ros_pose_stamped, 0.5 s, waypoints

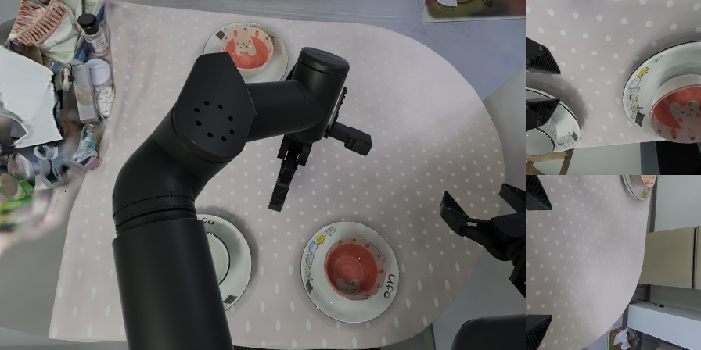R 372 -219 194, 81 12 -58, 16 -99 2, 108. L 362 129 95, -60 19 -78, -75 22 63, 31. Camera 132 217 878, 34 -7 -94, 1 -100 8
right_pose: {position: {x: 0.3716, y: -0.2193, z: 0.1942}, orientation: {x: -0.885, y: -0.079, z: -0.459, w: 0.028}}
right_gripper: {position: 0.1080}
left_pose: {position: {x: 0.3617, y: 0.1290, z: 0.0949}, orientation: {x: 0.564, y: -0.755, z: -0.270, w: 0.197}}
left_gripper: {position: 0.0311}

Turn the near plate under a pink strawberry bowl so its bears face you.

left_pose: {position: {x: 0.3570, y: 0.0101, z: 0.0601}, orientation: {x: 0.760, y: -0.557, z: -0.198, w: 0.269}}
left_gripper: {position: 0.0324}
